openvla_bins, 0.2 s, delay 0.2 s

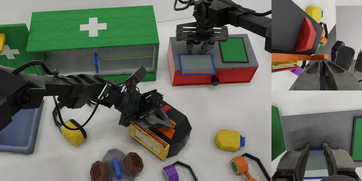R 194 -129 951, 0 39 92, 100 2 0, 29. L 78 86 742, 81 44 38, 55 -36 -76, 0. Camera 826, 0 -55 -83

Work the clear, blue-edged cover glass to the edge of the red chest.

129 121 125 129 128 128 106 124 124 124 128 128 128 0
